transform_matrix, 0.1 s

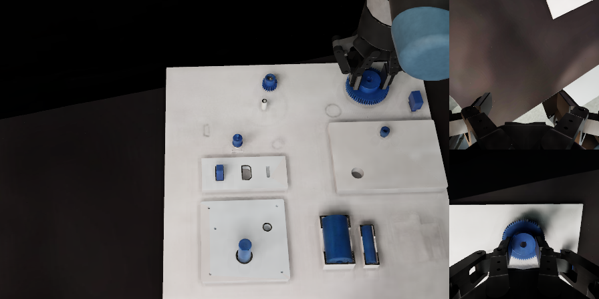R 609 -327 43, 0 0 -100, -29 -96 0, 31. L 323 246 308, -1 -2 -100, -66 -75 2, 85. Camera 186 35 789, 45 -15 -88, -32 -95 0
right matrix: 0.958 -0.288 -0.004 0.609 -0.288 -0.958 0.002 -0.327 -0.004 0.000 -1.000 0.043; gripper: 0.031
left matrix: 0.750 -0.662 -0.006 0.323 -0.662 -0.749 -0.019 0.246 0.008 0.018 -1.000 0.308; gripper: 0.085

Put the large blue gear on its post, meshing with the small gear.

right matrix: 0.958 -0.288 -0.004 0.610 -0.288 -0.958 0.002 -0.320 -0.005 0.000 -1.000 0.061; gripper: 0.000
left matrix: 0.750 -0.662 -0.006 0.323 -0.662 -0.749 -0.019 0.246 0.008 0.019 -1.000 0.308
